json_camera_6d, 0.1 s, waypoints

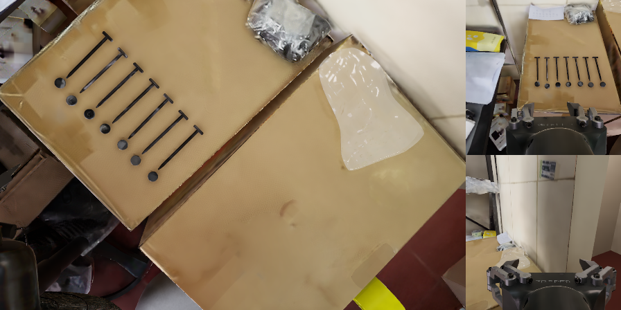R 413 151 589, -28 -94 17, 96 -27 11, 102. L -287 -6 571, 30 -44 84, 69 71 13, 59. Camera 729, 12 5 -99
{"right": {"position": [0.413, 0.151, 0.589], "rotation": [0.059, -0.193, -0.980, 0.958, -0.266, 0.110], "gripper": 0.102}, "left": {"position": [-0.287, -0.006, 0.571], "rotation": [0.657, -0.547, -0.519, 0.693, 0.710, 0.129], "gripper": 0.059}}

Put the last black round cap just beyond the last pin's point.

{"right": {"position": [0.413, 0.151, 0.589], "rotation": [0.059, -0.193, -0.980, 0.958, -0.266, 0.110], "gripper": 0.102}, "left": {"position": [-0.286, 0.003, 0.567], "rotation": [0.661, -0.544, -0.517, 0.688, 0.714, 0.129], "gripper": 0.060}}
